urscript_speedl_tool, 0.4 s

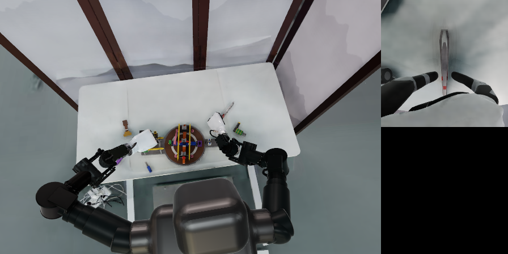R 130 1215 494, 31 86 40, -79 -1 62, 18, tips -29 133 182, -35 168 191, -34 130 137, -57 133 135, -75 133 133. L -191 1070 318, 15 99 0, 92 -14 37, 20, tips 46 131 180, 53 167 189, 48 129 136, 70 130 131, 89 132 128. Camera 1244, -1 93 36, 100 2 0

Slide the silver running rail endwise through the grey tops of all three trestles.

speedl(in_tool([0.003, -0.002, 0.017, 0.00, 0.00, 0.00]), a=5) # right
rq_move(208) # right
set_thumb([0.000, 0.000, 0.000]) # right
set_index([0.000, 0.000, 0.000]) # right
set_middle([0.000, 0.000, 0.000]) # right
set_ring([0.000, 0.000, 0.000]) # right
set_little([0.000, 0.000, 0.000]) # right
speedl(in_tool([0.000, 0.000, 0.000, 0.00, 0.00, 0.00]), a=5) # left
rq_move(191) # left
set_thumb([0.000, 0.000, 0.000]) # left
set_index([0.000, 0.000, 0.000]) # left
set_middle([0.000, 0.000, 0.000]) # left
set_ring([0.000, 0.000, 0.000]) # left
set_little([0.000, 0.000, 0.000]) # left
